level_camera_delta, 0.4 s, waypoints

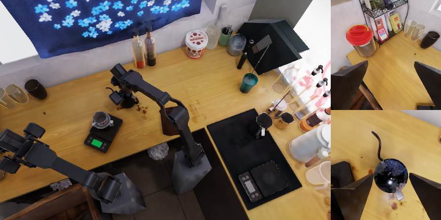R -212 1025 595, -31 90 30, 68 -1 74, 67. L -573 852 255, -72 62 31, 40 1 91, 86. Camera 1143, 0 90 43, 100 0 0

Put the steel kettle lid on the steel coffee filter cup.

R500500501499500500472 L500501499500502499500
